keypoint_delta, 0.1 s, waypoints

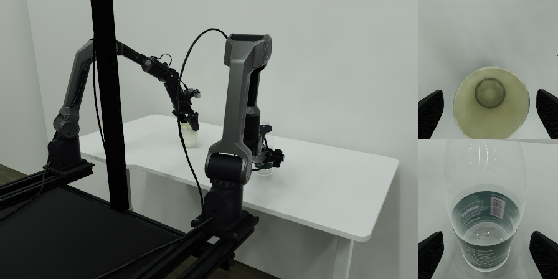R 173 417 1054, 33 50 80, 93 0 -38, 86. L -75 387 1343, 35 91 20, 50 0 -86, 95. Camera 476, 0 32 95, 100 0 0

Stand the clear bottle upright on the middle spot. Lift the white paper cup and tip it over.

R507508518504503498496503501 L501512500496501504500502496
